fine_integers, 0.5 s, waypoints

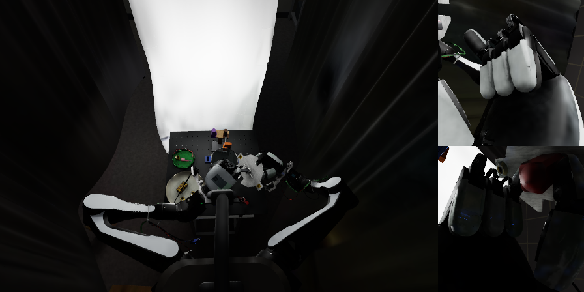R 351 -138 212, -36 77 53, -91 -42 -1, 26, tips 40 97 68, 43 48 76, 23 76 1, 39 72 -12, 53 71 -25. L 306 -46 303, 31 -72 -62, 26 -56 79, 30, tips 33 -101 76, 36 -49 83, 15 -76 10, 30 -76 -4, 44 -76 -15. Camera -127 35 1157, 54 -3 -84, -4 -100 1
35125,-13800,21187,-9988,6295,18007,2631,3954,9707,6848,4330,4772,7641,2311,7579,56,3870,7215,-1182,5326,7111,-2494,30637,-4576,30322,21956,4665,2124,3006,3319,-10127,7610,3615,-4883,8279,1478,-7646,985,3050,-7626,-379,4391,-7639,-1474

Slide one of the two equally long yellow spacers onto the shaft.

35128,-13801,21191,-9975,6283,18018,0,3989,9689,6817,4331,4751,7648,2308,7578,53,3873,7216,-1179,5326,7111,-2495,40379,8432,20820,23394,11163,2469,3678,3324,-10077,7600,3615,-4893,8276,1482,-7647,990,3054,-7627,-374,4393,-7639,-1472
